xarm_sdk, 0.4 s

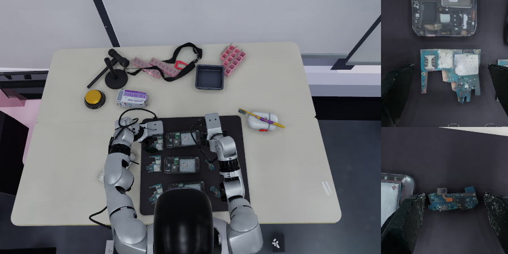R 375 -96 16, 56 9 -82, 14 -99 -1, 58. L 350 112 19, -5 -50 -87, -100 -4 8, 74. Camera -1 -19 989, 38 0 -92, -5 -100 -2
right.set_servo_cartesian([375.3, -95.7, 16.1, -179.3, -34.7, 7.9])
right.set_gripper_position(600)
left.set_servo_cartesian([350.4, 111.8, 18.7, 174.5, -29.4, -84.9])
left.set_gripper_position(773)

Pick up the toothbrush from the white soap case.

right.set_servo_cartesian([375.9, -96.9, 27.5, -179.5, -38.1, 8.6])
right.set_gripper_position(604)
left.set_servo_cartesian([348.5, 113.7, 31.7, 174.9, -30.7, -84.4])
left.set_gripper_position(774)
